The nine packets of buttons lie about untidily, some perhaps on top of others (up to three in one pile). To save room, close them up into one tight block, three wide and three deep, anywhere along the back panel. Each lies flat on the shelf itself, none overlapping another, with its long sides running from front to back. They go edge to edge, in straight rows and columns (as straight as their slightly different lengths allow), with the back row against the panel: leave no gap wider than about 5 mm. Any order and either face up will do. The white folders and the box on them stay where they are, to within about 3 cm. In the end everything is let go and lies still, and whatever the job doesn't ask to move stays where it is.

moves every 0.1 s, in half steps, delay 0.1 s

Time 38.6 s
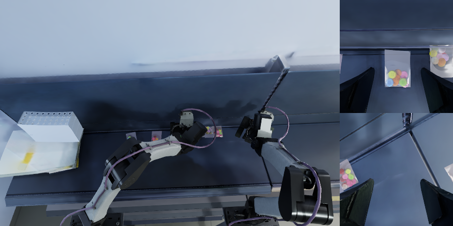C555 R596709366525569568590510457081 L517719375495559581600502504080

R572482455488530499500
R572482455488532501500
R574484456488532501500
R570484457488530501500
R570492453486532503500
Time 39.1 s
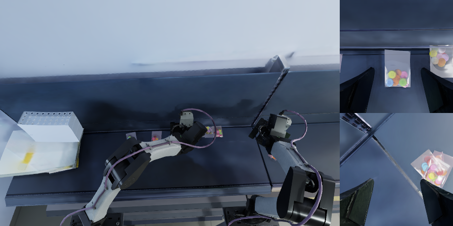C555 R612708360538573557578508438081 L517719375495559581600502504080

R572500451484532505500
R566506453484530505500
R560522453482534507500
R550528458480536507500
R536524468484530507500
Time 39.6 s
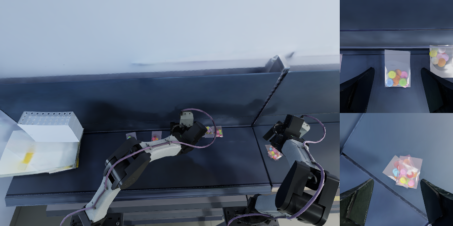C555 R627709353547577543563505422081 L517719375495559581600502505080

R519528475488520505500
R505528480492510504500
R501530484494506502500
R501532486494504502500
R499534484496504500500
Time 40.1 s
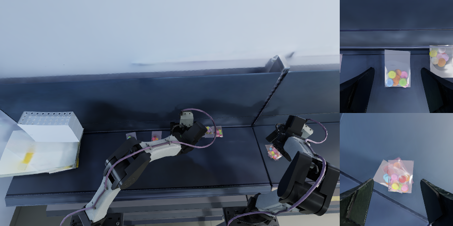C555 R631714352549580535555503417081 L517719375495559581600502505080

R499534484494504500500
R499528482
R499526486
R497526484
R495528484
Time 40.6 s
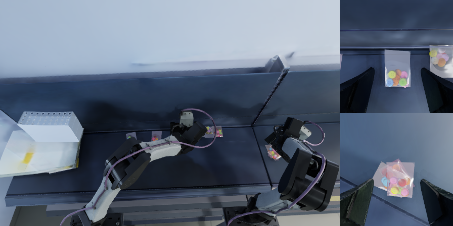C555 R631718352550580535554503416081 L517719375495559581600502505080

R495526484
R495520484
R495516484
R495514482
R495514482494502502500
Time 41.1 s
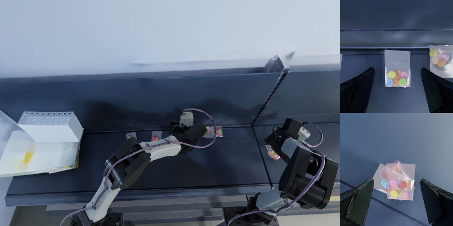C555 R631719352550579535554503416081 L517719375495559581600502505080

R493514480494502502500
R495512484
R496506490
R498502494
R498502496
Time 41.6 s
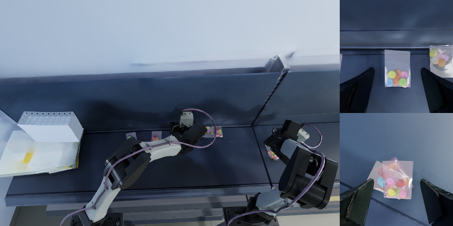C555 R631721350550580533554501416081 L517719375495559581600502505080

R498502496
R498502496
R498502496
R498502496
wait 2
L500508502
L500514502
L502520502
L502520500
L500526500
L498532498
L496536498
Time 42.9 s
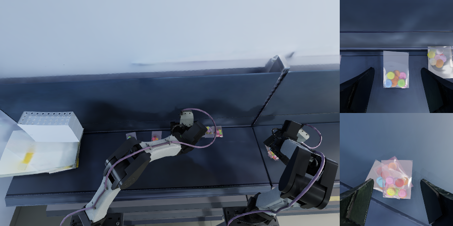C555 R631721350550580532553501415081 L518719375496558581600500505080

L496540496
L494542494
L492544494496500506500
L490544494496500506500
L490544494496500506500
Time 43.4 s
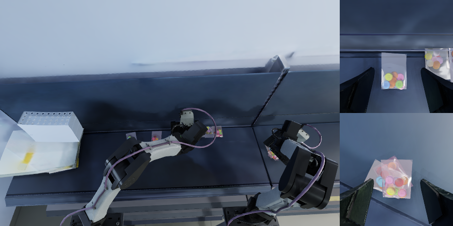C555 R630721349550581532553501415081 L519718376497557582600498505080

L490546492496500506500
L488546491494500508500
L488546491494500508500
L488538491496500506500
L492522494
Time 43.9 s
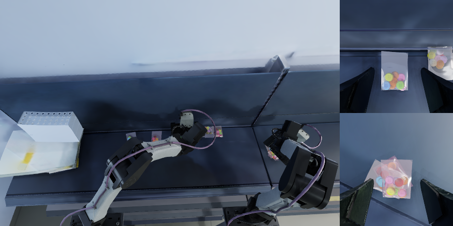C555 R630721349550581532553501415081 L518722375496558581600500505080

L498504498
hold
hold
L500506500498500502460
L500514500498500502460
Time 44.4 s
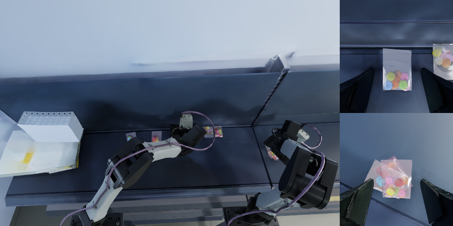C555 R630721349550581532553501415081 L518724375496558581600501505065

L500514500500500502469
L502512500498500500487
L502512498498500500488
L500510498496500502488
L502498496
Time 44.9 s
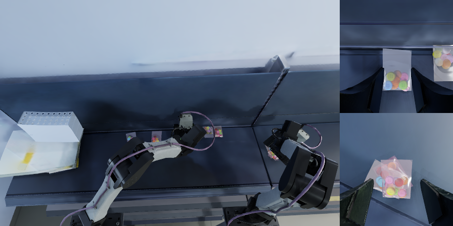C555 R630721349550581532553501415081 L517724375495557582600501505046

L500486498
L500464498
L500444498
L523426483
L544410468
L564408459500502494490
L577420442
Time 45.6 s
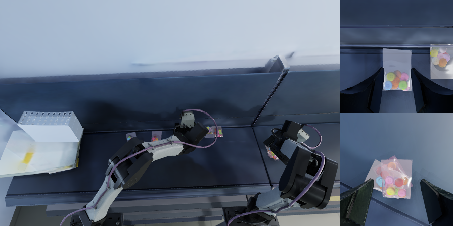C555 R630721349550581532553501415081 L521718373494559580600502505046

L569438439
L563456443498498500490
L555476445496496504490
L549494448494494508490
L545502442494496510490
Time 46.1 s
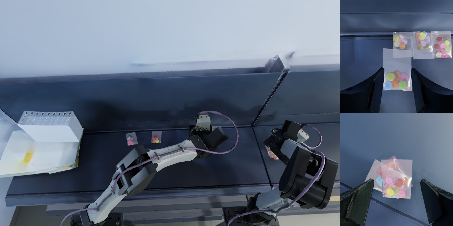C555 R630721349550581532553501415081 L537710364499558581600497503045

L543500446494496508490
L534496452496496508490
L526492459496496508490
L509492470498496508490
L503494476498496508490
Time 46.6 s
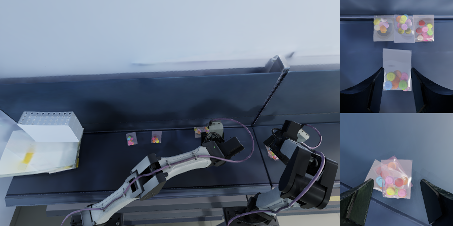C555 R630721349550581532553501415081 L548711356499560580600498503045

L503498480498496508490
L509496482500496506490
L509498478500498506490
L507498476500500508490
L507496478500500508490
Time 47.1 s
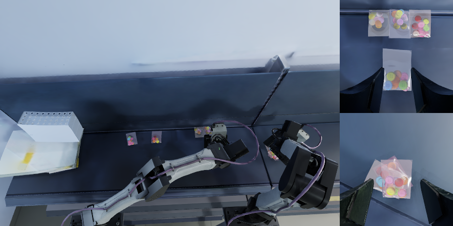C555 R630721349550581532553501415081 L551713353498561579600498504045

L507494482500498506490
L503494484500498506490
L495494486500498508490
L491492486500500508490
L491490488500500508490
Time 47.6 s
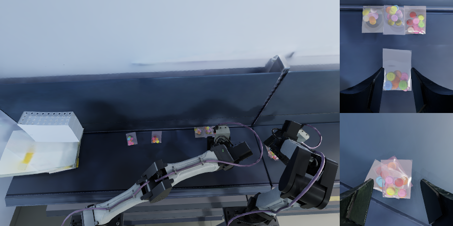C555 R630721349550581532553501415081 L554713352497561579600498505045

L491490488500500506490
L490488490
L492490490
L492490490
L496488494
L498488498
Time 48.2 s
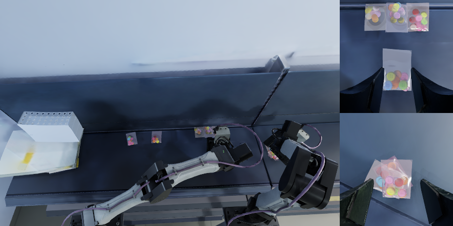C555 R630721349550581532553501415081 L553714351496561579600501504045

L500488502
L500492502
L502492502
L502492502
L502492502
L500494502
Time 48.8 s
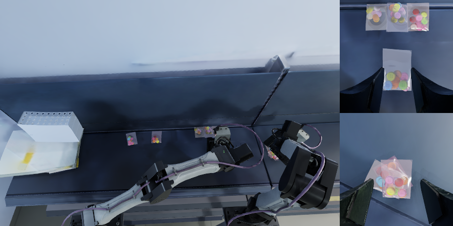C555 R630721349550581532553501415081 L553713351496561579600501505045

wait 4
L499502516500502500490
L500508534502504500490
L500524542
L500538548
L500542548
L504532538
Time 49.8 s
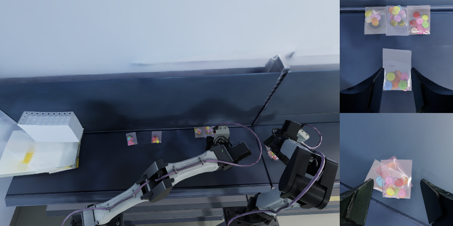C555 R630721349550581532553501415081 L552715355496560580600501505045

L507536530
L507546522496506502490
L505552520496506504490
L503558520494504504490
L503560518494504504490
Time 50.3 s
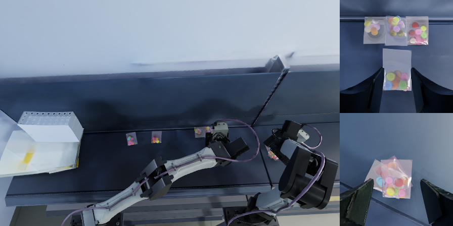C555 R630721349550581532553501415081 L553714359497558581600499505045

L503560518494506504490
L505554520494506502490
L507548518494506502490
L505550514494506502490
L506550510494506504490
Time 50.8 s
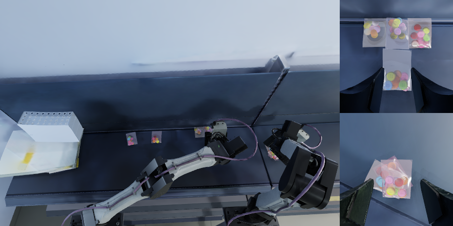C555 R630721349550581532553501415081 L552717361496558581600500505045

L508546508494506502490
L506546506492506502490
L506546506492506502490
L504542506494504502490
L504526504
